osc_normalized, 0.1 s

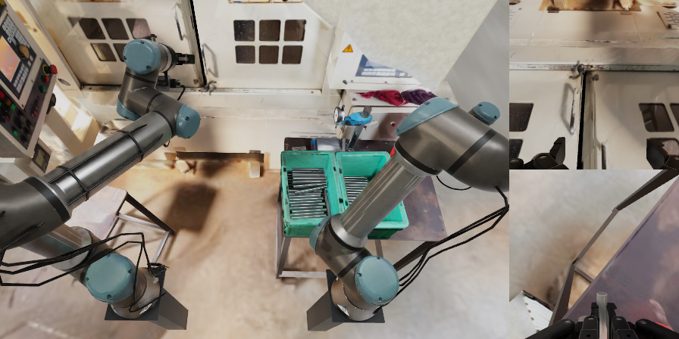R 498 -715 29, 4 13 -99, -57 82 8, 11. L 639 240 397, 78 0 -63, 0 100 1, 87. Camera -192 -21 1044, 54 0 -84, 1 -100 1

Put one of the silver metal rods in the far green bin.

[0.001, 0.000, -0.002, 0.000, 0.000, 0.000, 0.99, 0.000, 0.000, 0.000, 0.000, 0.000, 0.000, -1.00]
